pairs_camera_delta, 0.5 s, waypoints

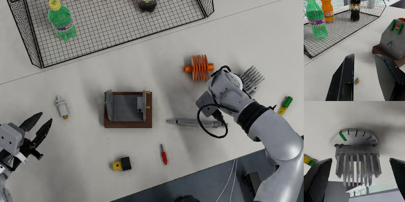R 217 -34 922, 39 0 92, -59 -77 24, 71. L -247 42 819, 53 -72 45, 84 51 -17, 24. Camera 917, 0 -31 -95

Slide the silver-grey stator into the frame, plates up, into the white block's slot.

R: position x=+7 y=+1 z=+10 rotation rx=-0.3 ry=+0.9 rz=-0.7 grip=-41 | L: position x=+0 y=+0 z=+0 grip=-1
